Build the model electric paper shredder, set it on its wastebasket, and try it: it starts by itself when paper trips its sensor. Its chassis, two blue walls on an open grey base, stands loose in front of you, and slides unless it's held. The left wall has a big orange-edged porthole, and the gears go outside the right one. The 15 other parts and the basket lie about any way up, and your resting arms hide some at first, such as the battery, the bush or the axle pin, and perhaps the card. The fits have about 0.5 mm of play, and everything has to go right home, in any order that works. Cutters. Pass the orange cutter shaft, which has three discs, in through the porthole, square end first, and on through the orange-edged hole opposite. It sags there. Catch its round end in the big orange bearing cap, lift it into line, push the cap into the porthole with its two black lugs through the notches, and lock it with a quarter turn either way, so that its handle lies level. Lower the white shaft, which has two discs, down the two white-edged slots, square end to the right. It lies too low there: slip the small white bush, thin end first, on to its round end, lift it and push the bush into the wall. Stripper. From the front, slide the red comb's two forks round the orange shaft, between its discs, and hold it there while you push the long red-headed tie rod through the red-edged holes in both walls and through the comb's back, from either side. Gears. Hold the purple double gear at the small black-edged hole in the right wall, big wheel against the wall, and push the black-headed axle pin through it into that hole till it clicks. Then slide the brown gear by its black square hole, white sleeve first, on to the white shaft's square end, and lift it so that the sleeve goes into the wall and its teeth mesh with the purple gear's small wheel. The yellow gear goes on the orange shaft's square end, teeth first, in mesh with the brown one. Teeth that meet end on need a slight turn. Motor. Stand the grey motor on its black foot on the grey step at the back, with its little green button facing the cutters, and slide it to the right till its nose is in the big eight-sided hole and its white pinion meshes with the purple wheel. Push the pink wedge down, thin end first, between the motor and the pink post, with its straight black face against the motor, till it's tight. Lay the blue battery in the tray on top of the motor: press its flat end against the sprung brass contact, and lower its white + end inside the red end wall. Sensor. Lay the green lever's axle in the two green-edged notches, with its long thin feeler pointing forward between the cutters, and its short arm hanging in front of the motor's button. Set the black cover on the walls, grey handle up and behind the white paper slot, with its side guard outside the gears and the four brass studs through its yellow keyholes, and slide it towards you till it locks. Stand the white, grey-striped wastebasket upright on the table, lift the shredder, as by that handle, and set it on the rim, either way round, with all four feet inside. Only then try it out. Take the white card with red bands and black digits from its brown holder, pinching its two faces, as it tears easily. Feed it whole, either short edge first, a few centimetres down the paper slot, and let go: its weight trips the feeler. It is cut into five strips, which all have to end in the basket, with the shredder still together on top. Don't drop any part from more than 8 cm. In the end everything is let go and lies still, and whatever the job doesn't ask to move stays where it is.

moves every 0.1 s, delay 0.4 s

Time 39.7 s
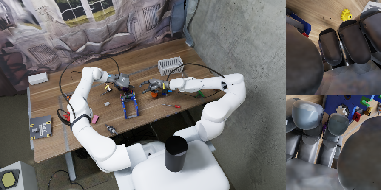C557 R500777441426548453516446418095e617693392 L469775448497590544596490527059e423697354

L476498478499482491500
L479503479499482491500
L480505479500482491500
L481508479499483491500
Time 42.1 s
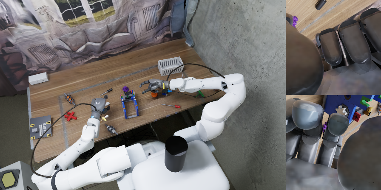C557 R500777441426548453516446418095e617693392 L436779415504588547464458583047e402712282

L493514483500482489500
L493515483500483489500
L492513484500483489500
L489513484500483490500
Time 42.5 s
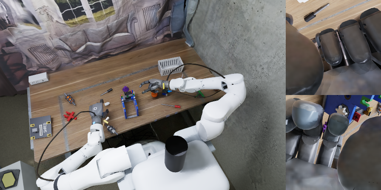C557 R500777441426548453516446418095e617693392 L431783410504588548440464572047e406718279

L489513484500483490500
L488514483500483490500
L488512484500485491500
L490510487500489493500
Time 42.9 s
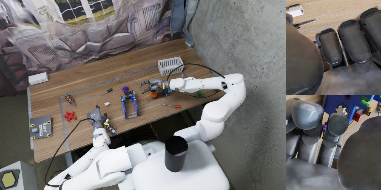C557 R500777441426548453516446418095e617693392 L427789403505587549420474555047e412727275

L491508489500491495500
L491506490500492496500
L493505491500494497500
L494504492500495498500
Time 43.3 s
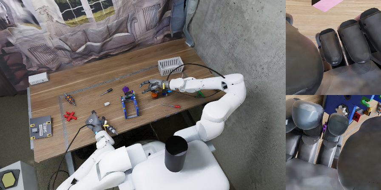C557 R500777441426548453516446418095e617693392 L422793398506587550409484538047e419734271

L494505493500496498500
L494505494500496498500
L494504494500496498500
L495503494500496497500
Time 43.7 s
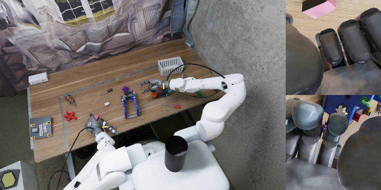C557 R500777441426548453516446418095e617693392 L420795394505586551405488529047e423737269

L496502495500497498500
L497501498
hold
hold
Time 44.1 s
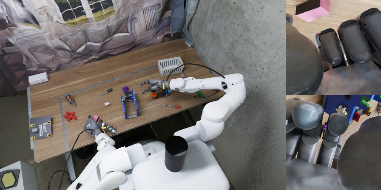C557 R500777441426548453516446418095e617693392 L418797393505586551404491525047e424738267

hold
hold
L492507499
L487514499
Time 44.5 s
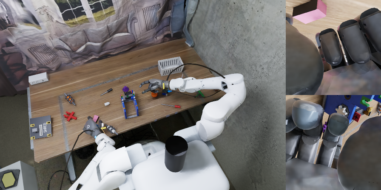C557 R500777441426548453516446418095e617693392 L418797392505586551403491524047e425738267

L488514497
L492513499
L494512501500501499500
L495512502
L496510501
L497506501
